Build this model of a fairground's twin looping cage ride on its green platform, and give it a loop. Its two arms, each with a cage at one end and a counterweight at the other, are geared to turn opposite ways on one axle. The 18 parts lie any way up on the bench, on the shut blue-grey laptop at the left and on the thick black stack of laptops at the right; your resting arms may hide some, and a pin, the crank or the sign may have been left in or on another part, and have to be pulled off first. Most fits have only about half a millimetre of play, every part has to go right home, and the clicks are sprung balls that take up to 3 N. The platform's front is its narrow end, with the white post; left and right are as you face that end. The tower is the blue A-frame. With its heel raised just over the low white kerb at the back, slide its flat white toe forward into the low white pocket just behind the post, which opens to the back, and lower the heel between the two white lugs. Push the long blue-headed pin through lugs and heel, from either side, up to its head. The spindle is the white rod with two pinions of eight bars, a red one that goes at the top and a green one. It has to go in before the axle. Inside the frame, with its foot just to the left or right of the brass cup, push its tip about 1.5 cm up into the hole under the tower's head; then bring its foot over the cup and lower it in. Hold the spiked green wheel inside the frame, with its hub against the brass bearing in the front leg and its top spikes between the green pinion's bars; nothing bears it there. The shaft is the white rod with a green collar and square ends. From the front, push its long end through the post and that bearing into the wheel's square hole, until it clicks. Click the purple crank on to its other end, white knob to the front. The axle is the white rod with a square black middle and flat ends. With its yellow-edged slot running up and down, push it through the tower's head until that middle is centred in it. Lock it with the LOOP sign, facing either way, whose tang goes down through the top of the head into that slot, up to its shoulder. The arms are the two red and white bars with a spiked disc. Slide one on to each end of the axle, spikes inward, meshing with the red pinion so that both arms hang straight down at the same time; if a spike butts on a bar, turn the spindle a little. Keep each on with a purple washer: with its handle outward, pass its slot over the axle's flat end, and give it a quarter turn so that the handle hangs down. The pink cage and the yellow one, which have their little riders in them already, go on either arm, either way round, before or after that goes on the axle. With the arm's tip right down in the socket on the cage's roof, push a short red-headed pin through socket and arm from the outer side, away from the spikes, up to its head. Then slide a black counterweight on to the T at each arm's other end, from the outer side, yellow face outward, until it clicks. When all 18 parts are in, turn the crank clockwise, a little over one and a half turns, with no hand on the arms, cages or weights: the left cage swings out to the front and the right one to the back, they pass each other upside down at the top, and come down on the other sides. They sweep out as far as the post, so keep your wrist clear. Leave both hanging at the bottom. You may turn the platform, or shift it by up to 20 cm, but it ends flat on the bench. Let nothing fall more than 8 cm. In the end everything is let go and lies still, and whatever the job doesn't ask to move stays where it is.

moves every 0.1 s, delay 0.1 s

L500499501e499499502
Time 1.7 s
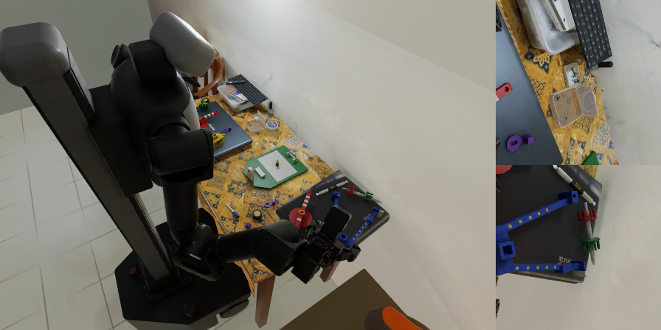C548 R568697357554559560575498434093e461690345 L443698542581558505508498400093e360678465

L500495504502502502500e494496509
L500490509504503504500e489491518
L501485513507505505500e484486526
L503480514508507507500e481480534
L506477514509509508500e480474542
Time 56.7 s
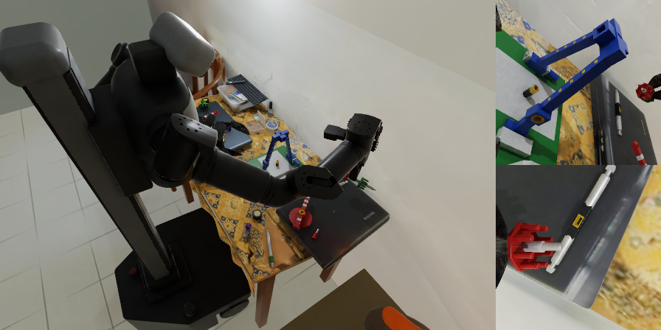C548 R596712425510599506553490584010e526647364 L499716470591538484467544416093e355673471

R451468537526509522491e490519487
R456465527523507521491e490517487
R466469517519505518491e492513489
R480480508511503511491e494509493
R493493500504501504491e497504497
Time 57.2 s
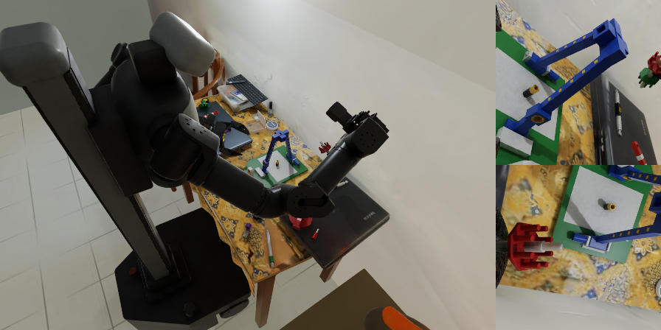C548 R574696440478586545570481569010e522655359 L499716470591538484467544416093e355673471

R497498500
hold
hold
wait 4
R490509505503500504491e496506501
R465527520511499514491e486522501
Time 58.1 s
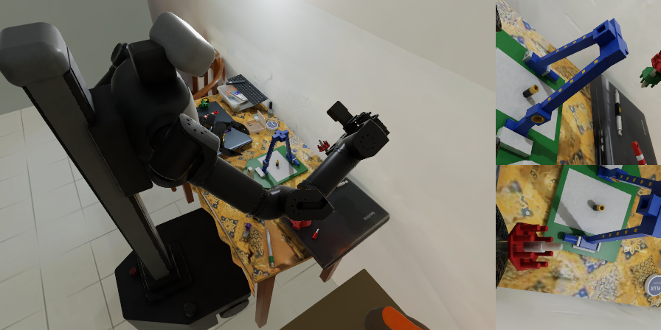C548 R572695441476584548570481569010e519659358 L499716470591538484467544416093e355673471

R435546534520500525491e471539501
R418553537524505534491e457550499
R421546530524509536491e450549497
R439532520521512532491e453539496
R464520509513510521491e467524495
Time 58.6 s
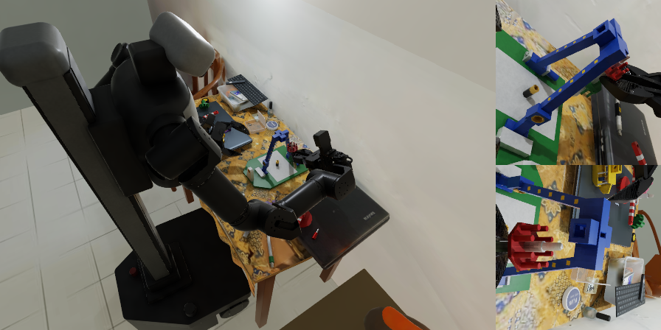C548 R538714458450537578583496556010e505675358 L499716470591538484467544416093e355673471

R486510501505504508491e486510497
R499502500
hold
hold
hold
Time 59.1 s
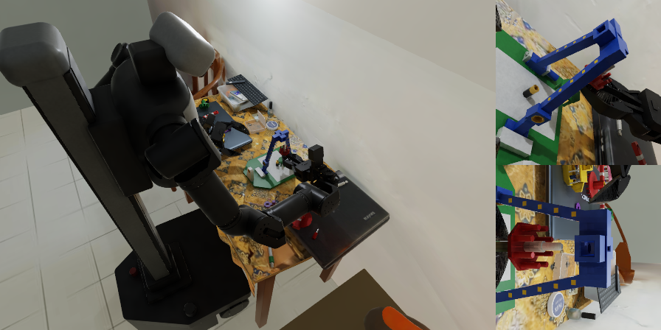C548 R534717458450530581585499552010e498680357 L499716470591538484467544416093e355673471

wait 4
R499500502
R498500503499500500491
R497500504
R497501504
R497502504499500499491
R496502505
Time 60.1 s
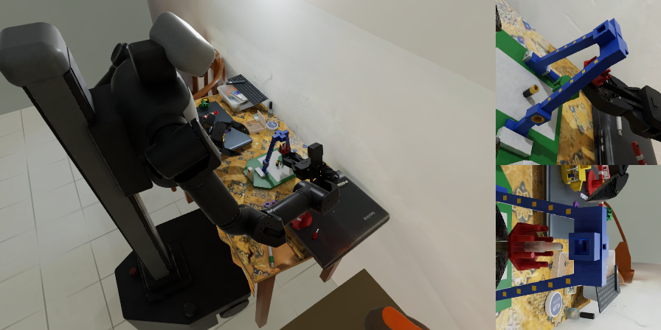C548 R534716460450530581585499552010e498680357 L499716470591538484467544416093e355673471

R496501504
R496502504498500500491
R496502504
R496501504
R496502504499499499491
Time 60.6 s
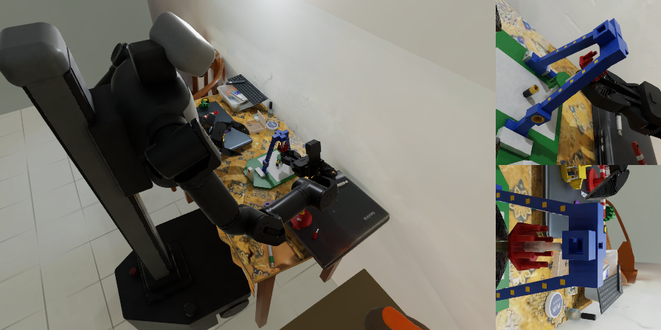C548 R533716462451532581585499552010e498680357 L499716470591538484467544416093e355673471

R496502504e503498498
R496501505e503498497
R497502503
R497501504499500499491
R498501504
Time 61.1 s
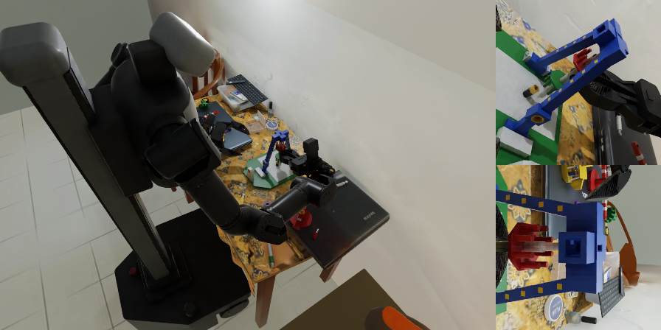C548 R531717464450533580585499553010e499679357 L499716470591538484467544416093e355673471

R497501504499500499491
R498501502
R498499501
R498498501
R499497500
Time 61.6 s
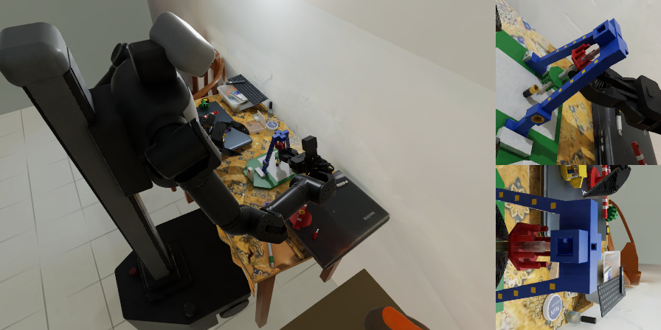C548 R530716465451534580585499553010e499679357 L499716470591538484467544416093e355673471

R499497500
R499497500
hold
R500498499
R500497499
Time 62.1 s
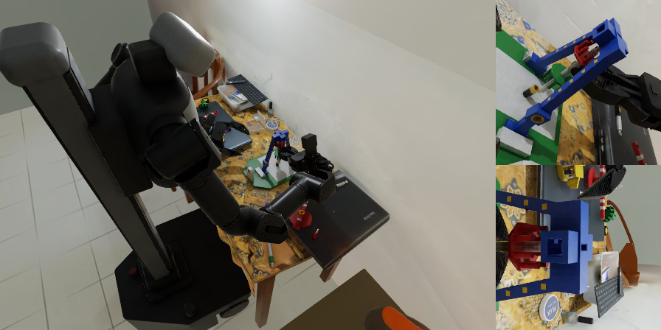C548 R530714465451534580585499553010e499679357 L499716470591538484467544416093e355673471

R499496500
R499497500501500501491
R499497500
R499498500
hold
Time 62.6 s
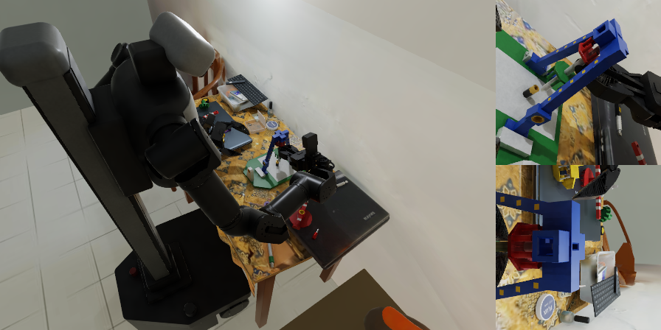C548 R530712466450533580585499553010e499679357 L499716470591538484467544416093e355673471

hold
R499501501503500503491
R498501503507500505491
R498501502505500503491
hold
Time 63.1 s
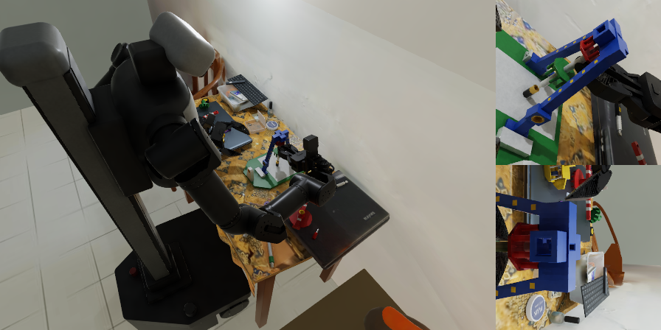C548 R529712466449526582585499553010e498680358 L499716470591538484467544416093e355673471

hold
R500503500
R500504500
R500506500
R500505500
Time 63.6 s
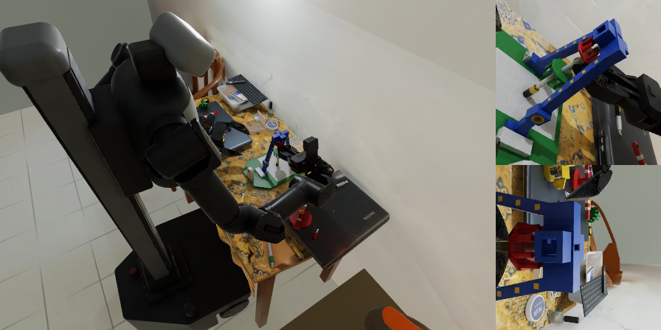C548 R529713466449526582585499553010e498680359 L499716470591538484467544416093e355673471

R500505500
R500505500
R500504500e504497497
R500502501e504497497
hold
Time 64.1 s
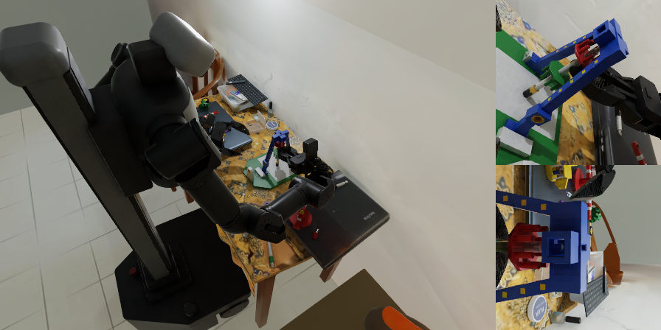C548 R529714466449526582585499553010e498680359 L499716470591538484467544416093e355673471

hold
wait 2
R500501500500500500519
R500500500500500500519
R500500500500500500516
R500500500500500500507
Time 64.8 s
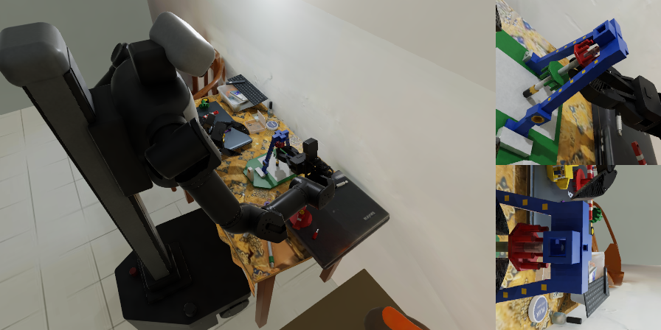C548 R529714466449526582585499553025e499680359 L499716470591538484467544416093e355673471

hold
hold
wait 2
R503498495
R506496490
R505497492
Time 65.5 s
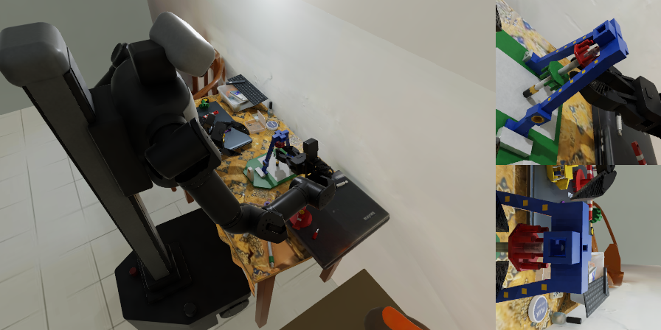C548 R530714465449526582585499553027e499679357 L499716470591538484467544416093e355673471

R511487483
R517476471
R525470463
R523471464
R513483479
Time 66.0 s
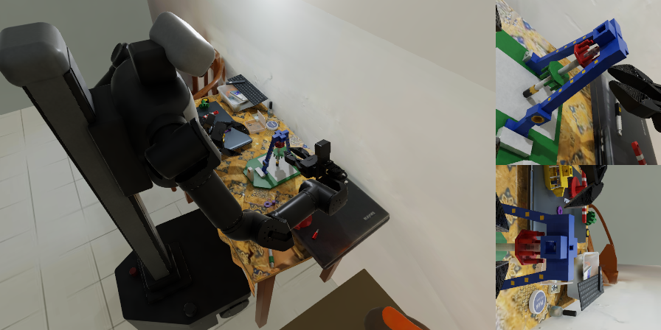C548 R537704453449526582585499553027e502676351 L499716470591538484467544416093e355673471

R505494494
hold
hold
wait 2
R501500496501501500500e498501498
R505500485503502499500e493503492
